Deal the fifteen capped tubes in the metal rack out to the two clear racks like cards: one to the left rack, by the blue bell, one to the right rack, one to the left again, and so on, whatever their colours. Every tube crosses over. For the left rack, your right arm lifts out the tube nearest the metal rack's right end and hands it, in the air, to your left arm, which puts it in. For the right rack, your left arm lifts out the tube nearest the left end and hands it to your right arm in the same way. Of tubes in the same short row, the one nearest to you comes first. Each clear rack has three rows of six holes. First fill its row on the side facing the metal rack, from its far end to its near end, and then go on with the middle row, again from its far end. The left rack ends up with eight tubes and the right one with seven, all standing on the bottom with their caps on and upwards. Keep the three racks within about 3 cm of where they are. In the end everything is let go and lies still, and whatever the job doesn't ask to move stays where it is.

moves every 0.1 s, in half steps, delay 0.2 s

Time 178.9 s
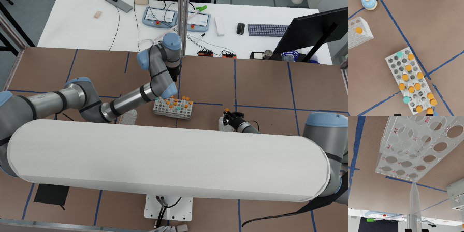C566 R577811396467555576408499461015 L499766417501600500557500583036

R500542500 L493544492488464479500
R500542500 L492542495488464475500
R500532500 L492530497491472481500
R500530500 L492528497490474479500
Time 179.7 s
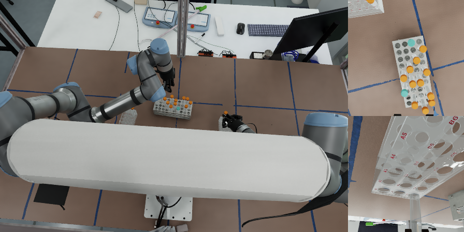C566 R577819395466555576408498461015 L498775415518598494533500594036

R500522500 L496518498494470476500
R500522500 L496520498494468474500
R500522500 L496518498494466472500
R500520500 L496516498496466472500
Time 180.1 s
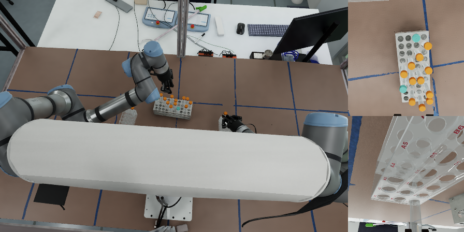C566 R578822395466555576408498461015 L498778414527596494522500598036

R500520500 L496514498496466470500
R500518502 L496512498498466470500
R500516502 L498512496498466470500
R500514502 L498512496500466470500
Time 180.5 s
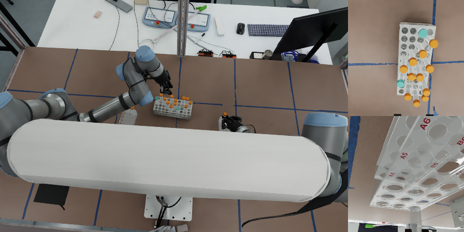C566 R577824395466555576408498461015 L497780414539592497508500600036

R500514500 L498510498500466470500
R500512500 L500508498502466470500
R502512500 L500506500502466470500
R502510500 L500506500504464472500
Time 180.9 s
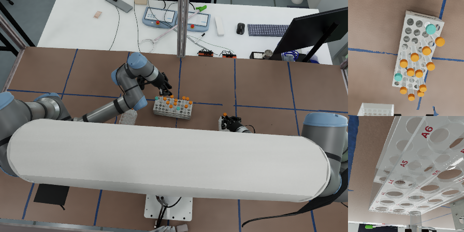C566 R577825396466555576408498461015 L497782414550586503493500600036

R502510500 L500504500504464472500
R500510500 L500504500506464471500
R500510502 L500504500506466471500
R500510502498500498490 L500504500508466471500
